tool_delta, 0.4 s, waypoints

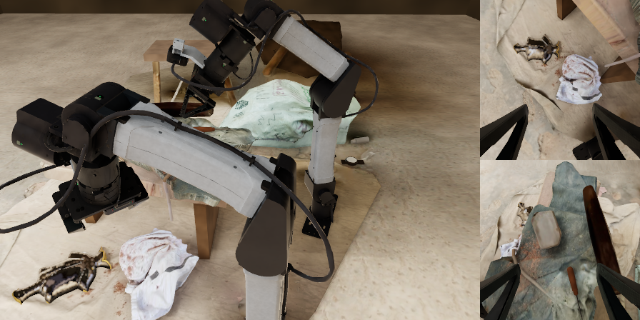R -116 320 703, -66 75 5, 2 -5 100, 96. L -234 403 430, -25 90 35, 80 -1 60, 79. Camera 704, 0 56 83, 100 1 0

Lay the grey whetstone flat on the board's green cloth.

R493501483504504506503 L500500500500500500501
